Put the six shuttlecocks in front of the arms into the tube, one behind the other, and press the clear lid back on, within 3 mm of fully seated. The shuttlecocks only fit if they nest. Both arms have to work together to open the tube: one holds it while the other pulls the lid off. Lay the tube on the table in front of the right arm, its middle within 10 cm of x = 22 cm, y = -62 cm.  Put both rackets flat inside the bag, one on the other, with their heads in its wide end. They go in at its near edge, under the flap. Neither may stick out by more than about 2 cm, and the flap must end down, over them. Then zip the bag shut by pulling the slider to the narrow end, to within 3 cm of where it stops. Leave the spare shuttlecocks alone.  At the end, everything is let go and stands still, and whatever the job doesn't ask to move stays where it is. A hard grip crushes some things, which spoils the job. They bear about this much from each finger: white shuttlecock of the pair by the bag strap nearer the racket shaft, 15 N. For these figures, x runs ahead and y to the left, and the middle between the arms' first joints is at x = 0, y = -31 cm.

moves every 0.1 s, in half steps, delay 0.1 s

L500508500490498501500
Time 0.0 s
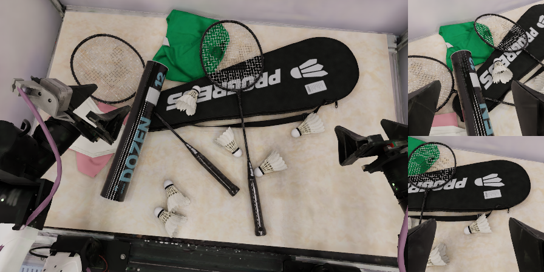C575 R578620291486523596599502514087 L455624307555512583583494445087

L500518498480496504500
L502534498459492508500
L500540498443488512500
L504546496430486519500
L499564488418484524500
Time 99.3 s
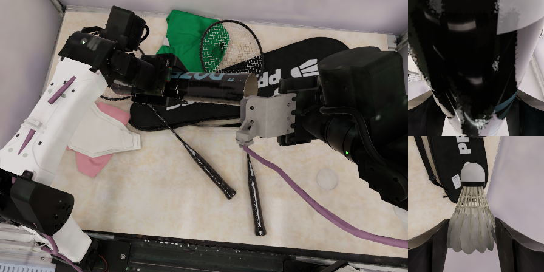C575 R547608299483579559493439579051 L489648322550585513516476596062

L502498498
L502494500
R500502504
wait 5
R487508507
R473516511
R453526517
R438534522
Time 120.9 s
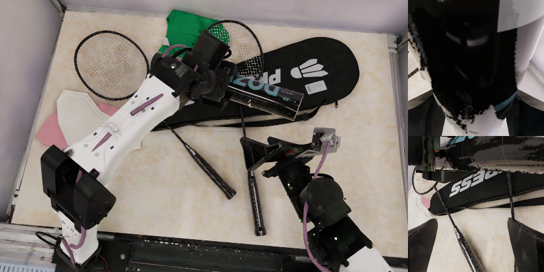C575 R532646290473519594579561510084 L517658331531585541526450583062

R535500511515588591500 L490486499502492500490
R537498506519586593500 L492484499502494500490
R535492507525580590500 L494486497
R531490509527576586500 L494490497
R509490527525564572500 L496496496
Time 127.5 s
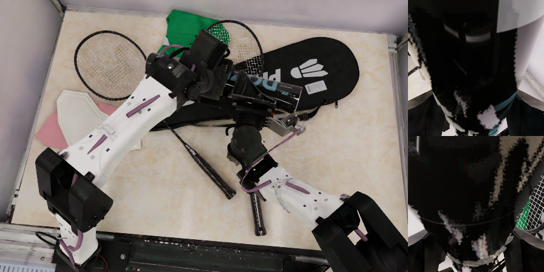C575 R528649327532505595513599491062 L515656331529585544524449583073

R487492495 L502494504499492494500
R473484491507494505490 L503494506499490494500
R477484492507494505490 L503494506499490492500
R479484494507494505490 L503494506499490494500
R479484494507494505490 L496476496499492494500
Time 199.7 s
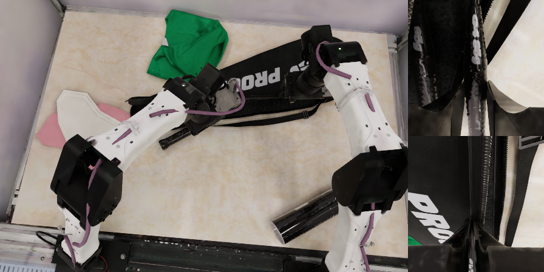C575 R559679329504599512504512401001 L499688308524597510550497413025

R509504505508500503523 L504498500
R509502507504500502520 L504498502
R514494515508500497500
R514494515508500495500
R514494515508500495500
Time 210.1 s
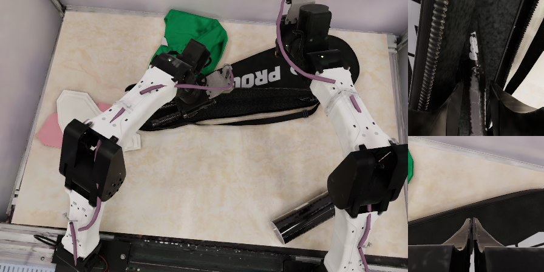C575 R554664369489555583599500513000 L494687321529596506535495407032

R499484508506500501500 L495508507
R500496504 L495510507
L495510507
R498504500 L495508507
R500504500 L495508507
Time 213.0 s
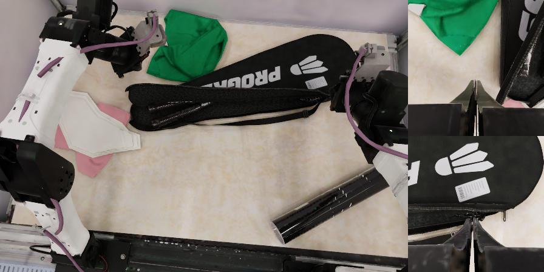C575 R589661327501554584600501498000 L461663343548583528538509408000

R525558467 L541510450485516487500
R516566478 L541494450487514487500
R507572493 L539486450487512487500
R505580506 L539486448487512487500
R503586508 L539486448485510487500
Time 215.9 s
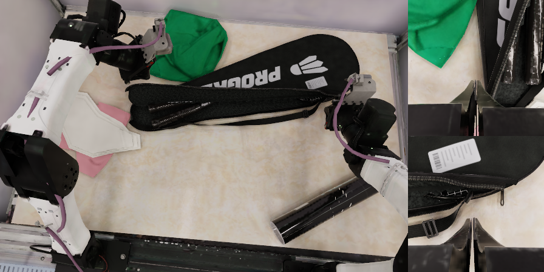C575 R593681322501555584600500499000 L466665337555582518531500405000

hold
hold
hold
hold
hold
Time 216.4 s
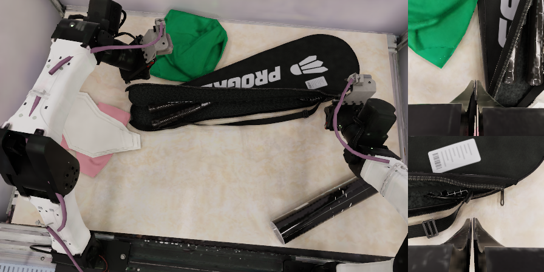C575 R593681322501555584600500499000 L466665338554582518531500405000

hold
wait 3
R503508506
R505516512
R506528518
R508540521
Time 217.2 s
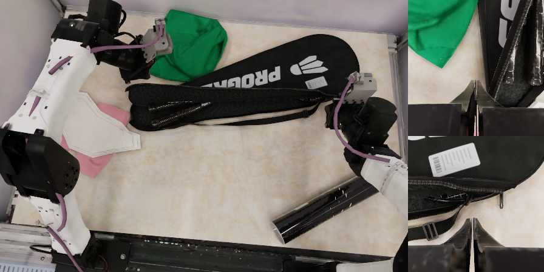C575 R593681324501554584600500499000 L466665338554582518531500405000

R508542519
R510534519
R506516523
R501504530
R497500532
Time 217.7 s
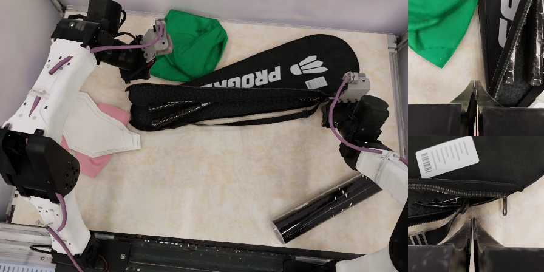C575 R594687326501556583600501498000 L466665338554582518531500405000

R493502533
R493508527
R488512523
R487514515
R489516507
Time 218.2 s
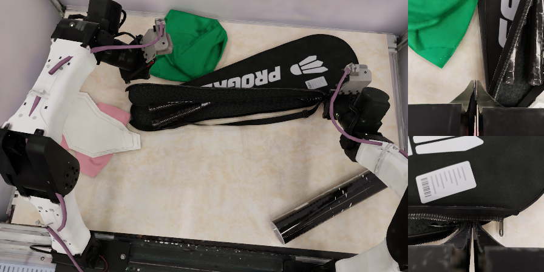C575 R594685332501553585600500499000 L466665338554582518531500405000

R495514486 L498514496
R503514472 L493528495
R510508457496502500514 L492534479
R518502442496504500506 L492536459
R526488441496502500511 L496516444
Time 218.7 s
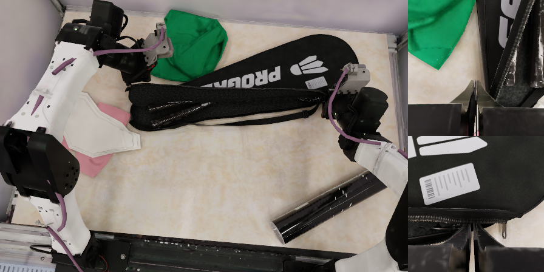C575 R594685331500553585600500499005 L465671336554583516531498405000

R539478452 L500484442508498497500
R545466463498500498518 L499466448514500495500
R541468466496498498512 L493466452513500493500
R531476467494496501515 L470474465512506483500
R523482472494496501507 L449482477511512473500
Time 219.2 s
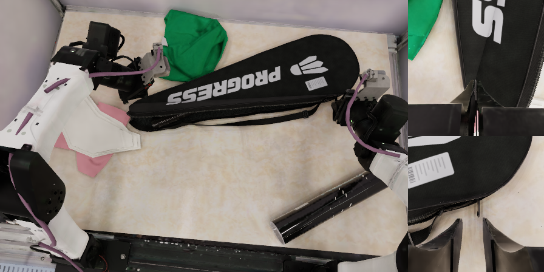C575 R602680325503553585600500496023 L463671326554582516531499405000

R512488479496496500505 L443484488511514469500
R503490488 L443484494511514469500
R497490492 L477484488508514475500
R497490494 L506486479502514482500
R499488494 L518492474499510486500
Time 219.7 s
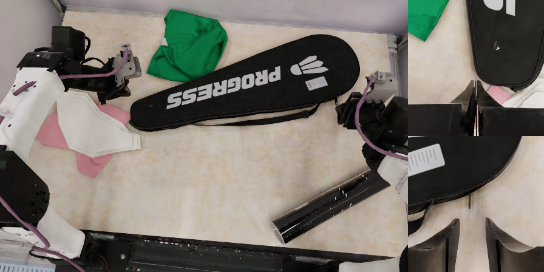C575 R604679323502555584600500497029 L452670327564575520527503404000

R499488494 L518494476497508488500
R500490496 L516494476495506490500
R500494496 L514496477495504490500
L512498479495502492500
R502506496 L506498483495502494500
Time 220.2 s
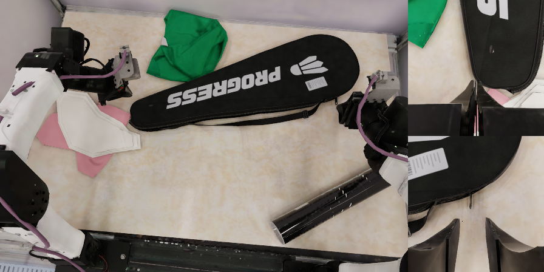C575 R604677323501554584600500498029 L453669325567572518524501403000

R500506498 L503492492
R500504498 L502488498
R500504498 L500490502
R500504498 L498492504
R500504498 L498496504
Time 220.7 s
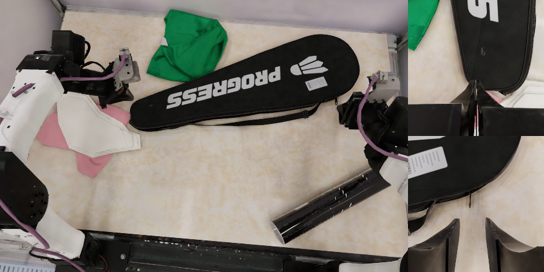C575 R604677322501554584600500498029 L454669323569571516523499403000

L498500504
R500504498 L498500504
R500504498 L498500504
R500504498 L498500504
R500504498 L498500504
L498500504
R500504498
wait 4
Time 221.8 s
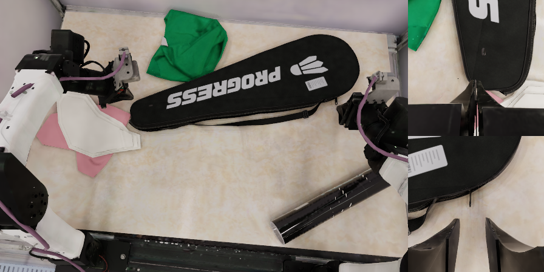C575 R604678322501555584600500498029 L454668324569571516523500403000

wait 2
R488510505
R477522508
R461534512500500500493
R451546517500500500493
R448552523500502502492
R454550527
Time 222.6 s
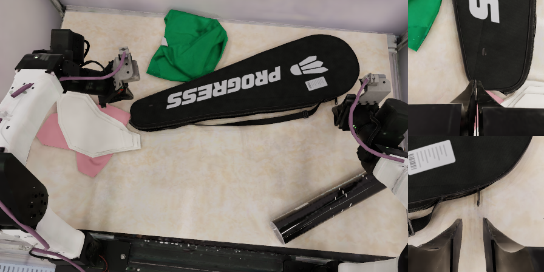C575 R600682322500555584600500500022 L454668324569571516523500403000

R471536529502506502500
R481526532504506500500
R487512533504506500500
R489504535504506500500
R490494539506504499500
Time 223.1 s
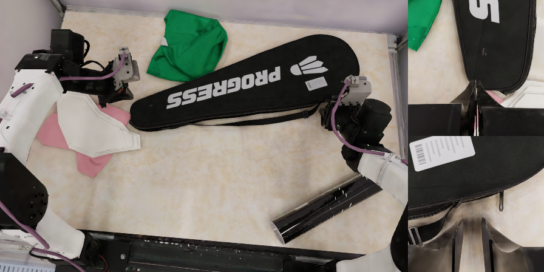C575 R595689325500556583600500500020 L454668324569571516523500403000

R488496537504504500500
R485498536
R485498536
R481500536
R479500534
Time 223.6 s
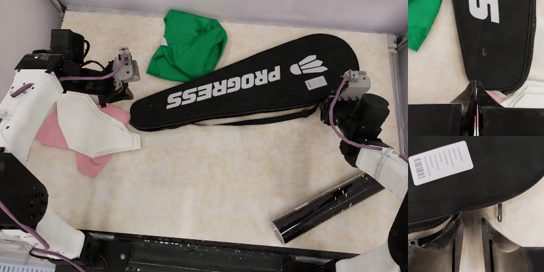C575 R595688329501555584600499499020 L454668324569571516523500403000

R482504526
R488504519
R489504515
R489504515
R489504515
R489504515
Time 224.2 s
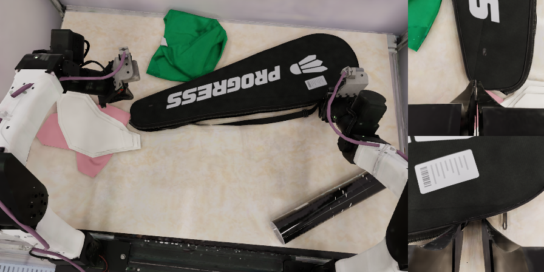C575 R594688331501555584600499499020 L454668324569571516523500403000

R491504513
R493502509
R494502503
R496502500
R496502498
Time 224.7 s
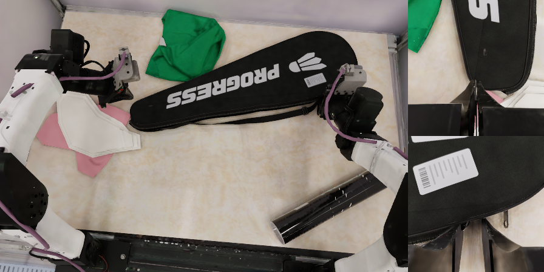C575 R593688333503554584600499497020 L454668324569571516523500403000

R496502498
R496502498
R496502498
hold
R504498483
R511492469500496500500
R522484456
R533476443
R551462449500496500507
R569448463502498498507
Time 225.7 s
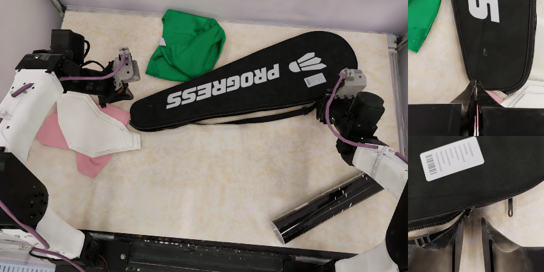C575 R593688328499555583600502500021 L454669324569571516523500403000

R568442475504498496508
R559444482504498496500
R537454490504496496500
R526460495504496496500
R520466496505496493500
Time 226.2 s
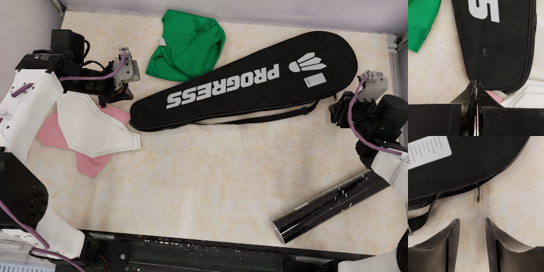C575 R601683325499557582600503499029 L454669324569571516523500403000

R518466496505498493500
R520466498507498493500
R520464498507500493500
R520466500508500495500
R514476501506500495500
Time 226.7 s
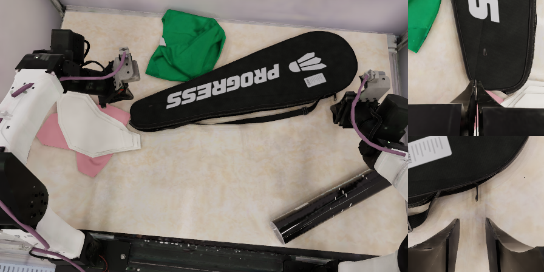C575 R602681324499556583600501500029 L454669324569571516523500403000

R506492499
R500504500
R498506498
R498506498
R498506498
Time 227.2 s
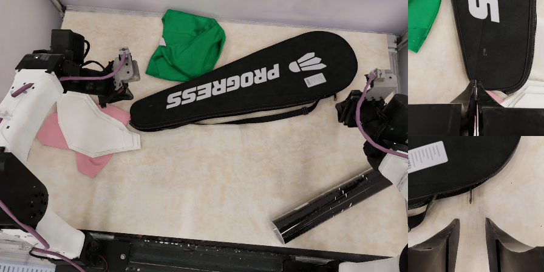C575 R604678324500554584600499501029 L454669324569571516523500403000

R498506498
R498506500
R498506498
R498506500
R498506498
R498506500
R500506498
R499514508 L500520500500498500500
R498522518 L498540498
R497530528 L498560496500496500500
R497528534 L497574488496494500500
R495518535 L497572490496494500500
R493506533506500499500 L497556494496494500500
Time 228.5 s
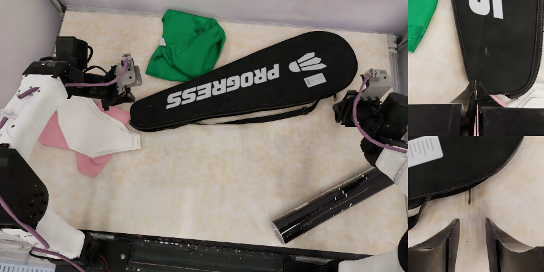C575 R604684326499557582600501501029 L454675324569571518524501403000

R495502535508502499500 L498544496
R495504535508502499500 L499538494
R495508533506502499500 L499538490496496500500
R495506529 L499536488494496499500
R497504526506502499500 L499536486492496499500
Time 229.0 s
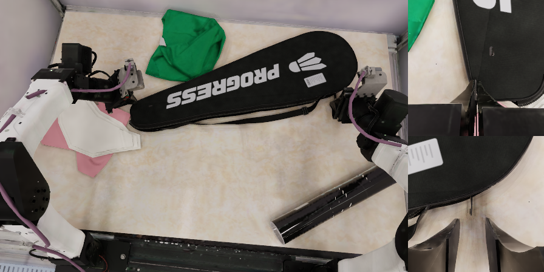C575 R603686329498557582600501502029 L454680325568570520524503403000

R498502524506504499500 L499536486492496499500
R498502524506504499500 L500538484492498499500
R498502520506504499500 L502534482492498499500
R496500519506502499500 L502530480492498499500
R498496516506502499500 L502530478490498499500
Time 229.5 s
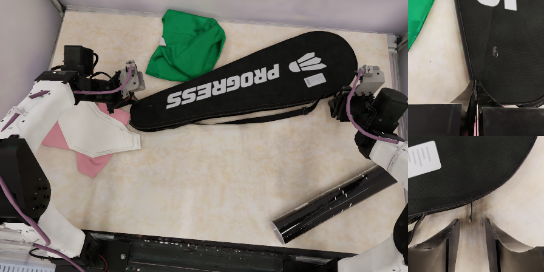C575 R604687331498556583600501502029 L454682326568570521525505403000

R497496514 L500530478490498499500
R495498515 L500530476488498501500
R495498515 L500530476488498501500
R497498512 L500528476488498501500
R499496510 L496528476488496501500
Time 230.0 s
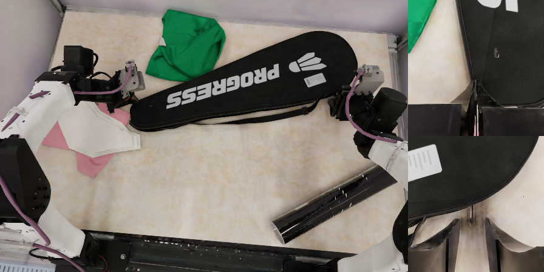C575 R603688332498555583600501502029 L454682326569569521525505403000

R503496506 L494528477488496503500
R502496504 L493528475488498503500
L493528475488498503500
L493528475486498503500
L493528475486498505500
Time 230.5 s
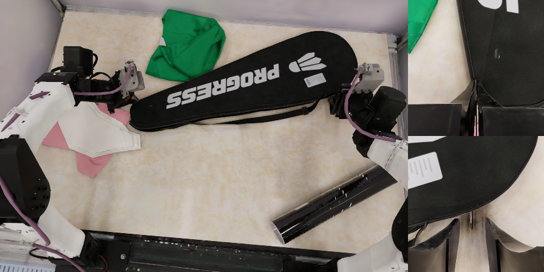C575 R603687333499554584600500501029 L454682326570568522525505403000

R500502498 L493528475486498505500
R500502498 L493528475486498505500
L493528475486498505500
R500502498 L493528475486498505500
R498502498 L493528475486498505500
R500502498 L493528475486498505500
R500502498498500500471 L493528475486498505500
R498502498498500500471 L493528475486498505500
R500502498498500500481 L493528475486498505500
R502504498498500498495 L493528475486498505500
R502502498498500498495 L494528477486498505500
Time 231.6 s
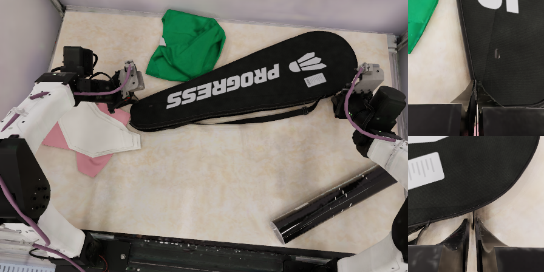C575 R603687333498554584600501501005 L454682326570568522525505403000

R502502498498500498495 L494528477488498505500
R502502498 L494528477488498505500
R500502498 L494528477486498505500
R500502498 L493528475486498505500
L491528475486498505500
L494528477486498505500
L492528477486498505500
L494528477488498505500
L492528477488498505500
L494528477488498505500
R500502498 L493528475486498505500
L493528475486498505500
L491528475486498505500
L491528475486498505500
R494502497 L494528477486498505500
R485502493 L494528477486498505500
R479502492 L494528477488498505500
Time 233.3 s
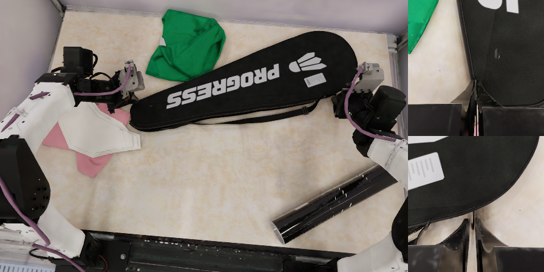C575 R603687333499554584600501501005 L454682326570568522525506403000

R473502491 L492528477488498505500
R469502489 L492528477486498505500
R473502489 L491528475486498505500
R473502489 L493528475486498505500
R471502489 L492526477488498505500
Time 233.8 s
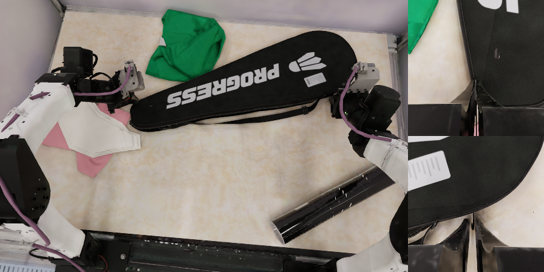C575 R601687333501555584600499500005 L454682326570568522526505403000

R471502489 L492526477488498505500
R475502488 L492528477486498505500
R481502490 L494528477486498505500
R485502491 L494528477486498505500
R485502491 L492526477488498505500
